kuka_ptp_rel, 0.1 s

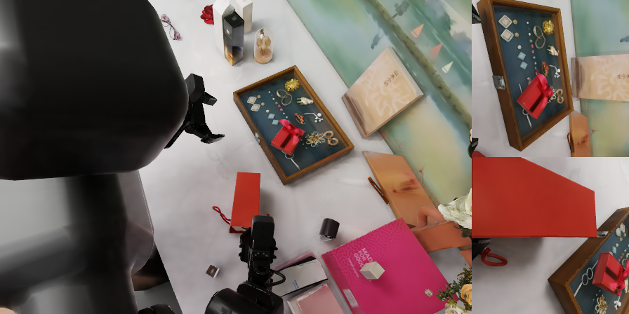R joints 23 -35 28 -116 4 28 33, 254 -75 59, 26 65 -71, 91 -41 -3, 2. L joints 59 10 3 -142 6 28 -3, 261 218 169, 81 -13 -58, -15 -99 2, 107. Camera 150 -193 936, 13 36 -93, 94 -34 0

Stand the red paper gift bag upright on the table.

R: PTP_REL {A1 0.17, A2 -0.43, A3 -0.27, A4 -1.99, A5 0.00, A6 1.37, A7 0.25}
R: GRIP(0.0)
